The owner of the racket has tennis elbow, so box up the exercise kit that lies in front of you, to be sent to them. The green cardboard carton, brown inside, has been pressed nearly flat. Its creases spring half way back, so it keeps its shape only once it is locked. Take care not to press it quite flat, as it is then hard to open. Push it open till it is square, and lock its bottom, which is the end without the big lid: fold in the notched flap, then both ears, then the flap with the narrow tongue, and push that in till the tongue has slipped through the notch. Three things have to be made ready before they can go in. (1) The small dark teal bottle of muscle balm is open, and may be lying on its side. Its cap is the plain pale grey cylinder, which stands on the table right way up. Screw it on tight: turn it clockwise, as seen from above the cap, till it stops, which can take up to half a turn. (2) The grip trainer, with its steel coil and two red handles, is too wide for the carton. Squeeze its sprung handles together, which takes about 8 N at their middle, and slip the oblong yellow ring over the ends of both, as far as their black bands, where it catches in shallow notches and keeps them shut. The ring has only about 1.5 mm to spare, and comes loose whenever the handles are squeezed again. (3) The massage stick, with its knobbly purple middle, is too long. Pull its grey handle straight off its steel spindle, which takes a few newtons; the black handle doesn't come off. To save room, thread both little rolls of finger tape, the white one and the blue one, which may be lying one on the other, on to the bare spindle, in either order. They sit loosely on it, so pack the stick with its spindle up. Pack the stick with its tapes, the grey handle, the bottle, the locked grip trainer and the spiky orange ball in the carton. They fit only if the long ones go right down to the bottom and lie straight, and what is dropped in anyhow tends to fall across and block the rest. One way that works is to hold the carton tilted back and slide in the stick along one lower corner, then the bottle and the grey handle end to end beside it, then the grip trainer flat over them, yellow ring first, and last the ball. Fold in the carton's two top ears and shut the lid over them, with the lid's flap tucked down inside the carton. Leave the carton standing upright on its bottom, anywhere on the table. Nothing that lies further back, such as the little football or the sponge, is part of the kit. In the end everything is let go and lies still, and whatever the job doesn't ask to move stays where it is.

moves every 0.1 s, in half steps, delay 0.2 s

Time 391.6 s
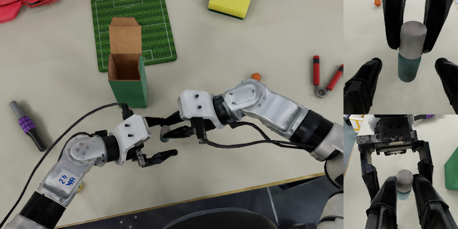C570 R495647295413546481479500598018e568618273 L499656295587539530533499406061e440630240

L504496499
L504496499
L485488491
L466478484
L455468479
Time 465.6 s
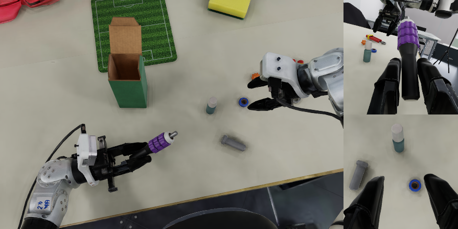C570 R540652315431573502510507599046e576615269 L488645285596486525521476405016e441636230

R522510514505504487500
R520508512504504489500
R520506514504504491500
R518508512502504490500e497486506
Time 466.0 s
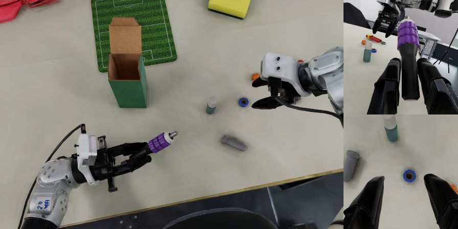C570 R544654318437578505513504599046e575614269 L488645285596486525521476405016e441636230

R518508512502504490500e497486506
R513506507501504494500
R511504504
R507498503
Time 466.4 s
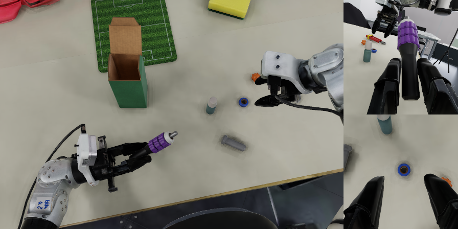C570 R545656319442581505513503599046e575613270 L488645285596486525521476405016e441636230

R506496503
R506496503
R506498503
R506498503
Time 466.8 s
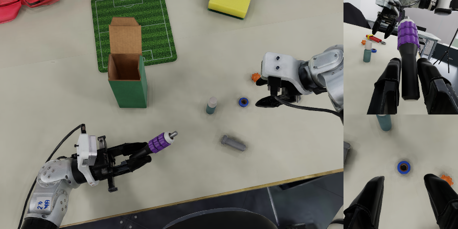C570 R546656319442581506513502599046e575613270 L488645285596486525521476405016e441636230

R506498503
R506498503
R506498503
R506498503
R506498503
R506498503
R506498503
R504498503
R502498502
R502498502
